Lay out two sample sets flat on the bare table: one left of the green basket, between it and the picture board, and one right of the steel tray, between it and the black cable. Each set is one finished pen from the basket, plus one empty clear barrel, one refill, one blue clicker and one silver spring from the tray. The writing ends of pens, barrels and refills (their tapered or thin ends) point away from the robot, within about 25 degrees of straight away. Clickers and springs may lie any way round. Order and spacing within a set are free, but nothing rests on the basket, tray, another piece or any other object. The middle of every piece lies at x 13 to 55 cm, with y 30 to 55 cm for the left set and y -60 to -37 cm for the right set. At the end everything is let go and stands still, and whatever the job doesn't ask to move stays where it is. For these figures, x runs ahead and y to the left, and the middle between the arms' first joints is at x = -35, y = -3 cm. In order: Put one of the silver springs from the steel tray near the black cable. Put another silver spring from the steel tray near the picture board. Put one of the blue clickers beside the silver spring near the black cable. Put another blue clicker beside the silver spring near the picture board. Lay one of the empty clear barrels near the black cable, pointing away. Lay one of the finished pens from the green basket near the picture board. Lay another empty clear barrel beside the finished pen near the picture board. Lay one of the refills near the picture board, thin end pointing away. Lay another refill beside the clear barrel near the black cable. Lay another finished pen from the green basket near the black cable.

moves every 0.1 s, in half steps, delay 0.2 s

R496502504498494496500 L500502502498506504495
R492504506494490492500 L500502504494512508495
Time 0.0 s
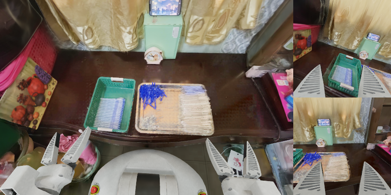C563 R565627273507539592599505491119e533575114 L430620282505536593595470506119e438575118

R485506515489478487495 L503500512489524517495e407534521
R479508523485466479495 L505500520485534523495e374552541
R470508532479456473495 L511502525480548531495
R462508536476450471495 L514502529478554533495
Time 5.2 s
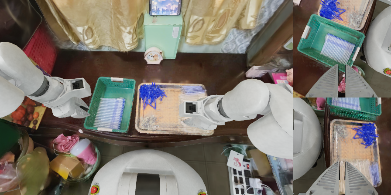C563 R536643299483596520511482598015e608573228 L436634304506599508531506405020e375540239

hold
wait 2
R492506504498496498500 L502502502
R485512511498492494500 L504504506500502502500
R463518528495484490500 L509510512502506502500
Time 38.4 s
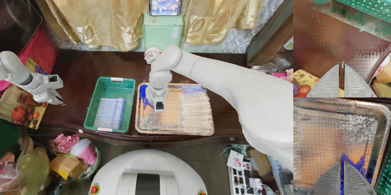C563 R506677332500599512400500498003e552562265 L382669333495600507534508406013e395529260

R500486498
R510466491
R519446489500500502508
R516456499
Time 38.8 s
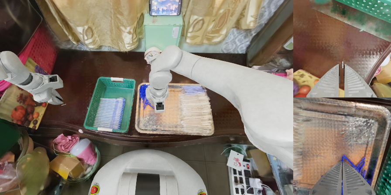C563 R507676331501599512400501497000e554561265 L382669333495600507534508406013e395529260

R504476508
R494490506
R494492506
R494492504
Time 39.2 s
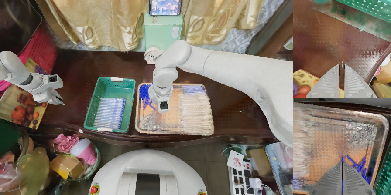C563 R510671329500599512400501496000e560556266 L382669333495600507534508406013e395529260

R492492502
R494494504
R498496504
hold
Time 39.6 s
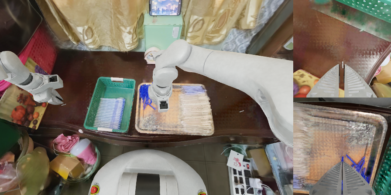C563 R509670330500599512400500497000e560555266 L382669333495600507534508406013e395529260

hold
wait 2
R508492498500504500500 L508492500500502500500
R518484495 L516484499500504500500
R550474495500514500500 L542468500498510500500
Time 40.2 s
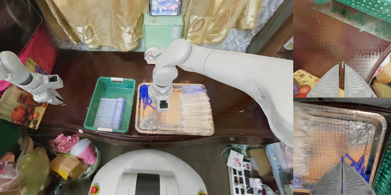C563 R509670330500599512400500497000e561555266 L382669333495600507533508406013e395528260

R576466490500522502500 L564456499498516500500
R612468488502532502500 L592444503498522500500
R631470483502536502500 L610438502498526500500
R643478480502540502500 L620442501498530500500
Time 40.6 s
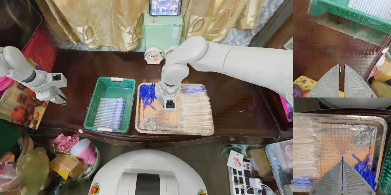C563 R519665327500599512400499508000e572550263 L391663332495600506526507404013e396523259

R641486480500540502500 L622448501498530500500
R641494478500540502500 L626460501498530500500
R641498478500540502500 L626472499498530500500
R641500476500542502500 L630488495498532502500
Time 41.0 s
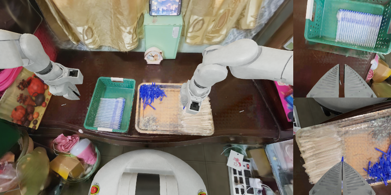C563 R542661324501599512405498530000e591544255 L412653331496600505509505401013e400515259

R641500474502542502500 L632496495496532502500
R641504474502540502500 L634504491496532500500
R639508474500540502500 L636506491496532500500
R639518476500540502500 L636506489494532500500
